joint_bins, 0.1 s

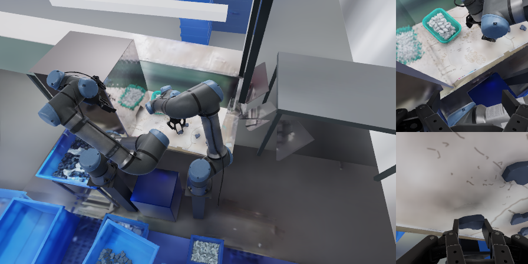R joints -48 -110 -110 -85 95 18, 354 -131 42, -48 -31 -82, 40 -91 11, 36. L joints -17 -31 -103 -148 65 113, 221 192 415, 35 -29 -89, -63 -78 1, 87. Camera -462 -342 1250, 56 6 -83, 10 -99 0

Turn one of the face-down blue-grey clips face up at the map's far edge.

129 129 127 132 110 165 0 128 128 128 128 128 128 255
